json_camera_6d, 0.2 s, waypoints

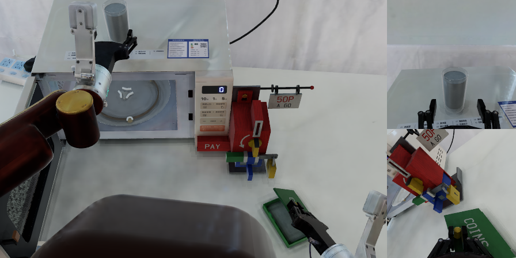R 220 168 976, -32 -50 80, 78 34 53, 13. L -173 -199 954, 7 -69 72, 100 6 -5, 70. Camera 939, 0 -63 -78
{"right": {"position": [0.220, 0.168, 0.976], "rotation": [0.541, -0.793, -0.280, 0.777, 0.343, 0.529], "gripper": 0.013}, "left": {"position": [-0.173, -0.199, 0.954], "rotation": [0.005, -0.720, -0.694, 0.997, 0.055, -0.050], "gripper": 0.070}}

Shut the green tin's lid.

{"right": {"position": [0.202, 0.185, 0.983], "rotation": [0.332, -0.821, -0.465, 0.910, 0.148, 0.388], "gripper": 0.006}, "left": {"position": [-0.175, -0.200, 0.955], "rotation": [0.010, -0.718, -0.696, 0.997, 0.056, -0.043], "gripper": 0.070}}
